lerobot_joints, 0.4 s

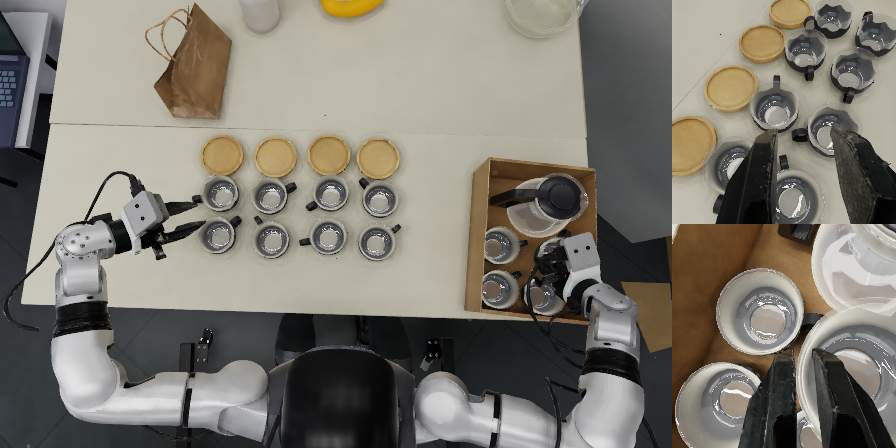R joints -98 -116 118 7 81 21 41, 228 -361 116, 55 21 -81, 29 -95 -5, 6. L joints -53 105 -54 15 -74 2 -74, 274 248 212, 41 -72 -56, -87 -49 1, 26. Camera 142 1 896, 18 2 -98, 3 -100 -1
{"right_j1.pos": -98.3, "right_j2.pos": -115.7, "right_j3.pos": 118.4, "right_j4.pos": 6.9, "right_j5.pos": 80.6, "right_j6.pos": 20.9, "right_j7.pos": 41.2, "right_grip.pos": 8, "left_j1.pos": -53.0, "left_j2.pos": 105.5, "left_j3.pos": -54.0, "left_j4.pos": 15.0, "left_j5.pos": -74.3, "left_j6.pos": 2.0, "left_j7.pos": -73.9, "left_grip.pos": 32}

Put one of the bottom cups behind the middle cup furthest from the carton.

{"right_j1.pos": -102.0, "right_j2.pos": -120.9, "right_j3.pos": 101.0, "right_j4.pos": -5.7, "right_j5.pos": 66.6, "right_j6.pos": 39.8, "right_j7.pos": 55.5, "right_grip.pos": 0, "left_j1.pos": -53.0, "left_j2.pos": 105.5, "left_j3.pos": -54.0, "left_j4.pos": 15.0, "left_j5.pos": -74.3, "left_j6.pos": 2.0, "left_j7.pos": -73.9, "left_grip.pos": 33}
